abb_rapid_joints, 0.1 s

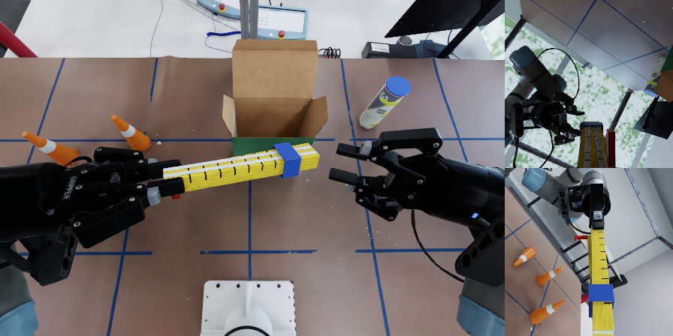R joints 26 -89 138 -17 91 -43, 306 -135 495, 36 92 -17, 52 -4 85, 41. L joints -27 -101 -138 -155 -98 -226, 279 84 526, 23 -95 -19, 84 29 -47, 33. Camera 188 -8 796, 35 -1 -94, -2 -100 1
T_ROB_R: MoveAbsJ [25.8,-89.1,137.6,-16.8,90.6,-43.0], vmax, fine, tool0;
T_ROB_R: g_MoveTo 40.6;
T_ROB_L: MoveAbsJ [-27.4,-100.8,-138.0,-155.4,-98.0,-225.5], vmax, fine, tool0;
T_ROB_L: g_MoveTo 32.6;

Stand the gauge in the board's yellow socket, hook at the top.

T_ROB_R: MoveAbsJ [26.5,-98.8,142.1,-19.7,87.9,-41.2], vmax, fine, tool0;
T_ROB_R: g_MoveTo 40.0;
T_ROB_L: MoveAbsJ [-30.9,-107.7,-132.7,-145.9,-101.6,-210.4], vmax, fine, tool0;
T_ROB_L: g_MoveTo 0.0;
